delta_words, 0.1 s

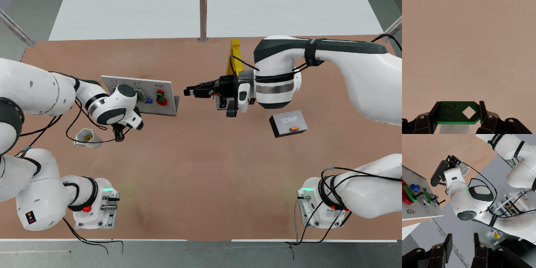R -50 557 376, -97 24 5, -20 -65 -73, 34. L -454 900 336, -46 86 -21, 39 -2 -92, 56. Camera 935, -1 93 36, 100 1 0

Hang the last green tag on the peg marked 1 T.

R right 0 open 1 L left 1 up 22 tipaway 1 close 40
